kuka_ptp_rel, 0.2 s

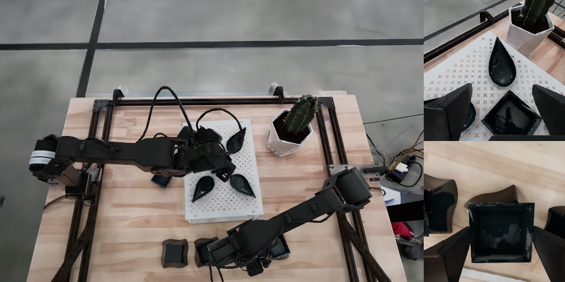R joints 24 126 101 -65 -10 -83, -198 -79 59, -16 -4 -99, -29 96 0, 60. L joints 0 103 92 -41 -30 -38, 75 -8 229, 49 -55 -68, -69 -71 8, 60. Camera -191 22 914, 39 -1 -92, -2 -100 0

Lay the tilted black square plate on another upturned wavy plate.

R: PTP_REL {A1 0.09, A2 0.02, A3 -0.65, A4 0.72, A5 0.00, A6 0.13}
R: GRIP(25.1)
